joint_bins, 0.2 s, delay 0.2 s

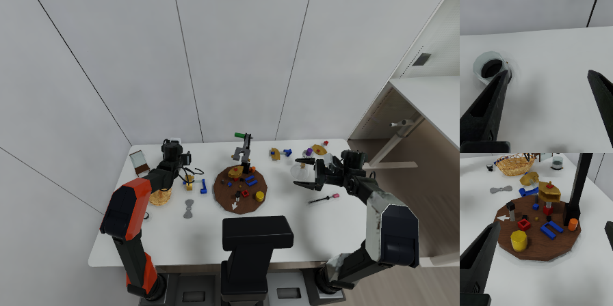R joints -11 92 -56 5 82 -44, 309 -225 216, 30 95 -11, 95 -30 3, 91. L joints -16 109 -70 -10 17 -3, 492 247 125, 86 4 -50, -1 -100 -9, 68. Camera -75 21 831, 62 0 -79, -3 -100 -2

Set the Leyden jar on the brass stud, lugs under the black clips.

128 128 128 129 128 127 254 128 137 114 146 145 105 190
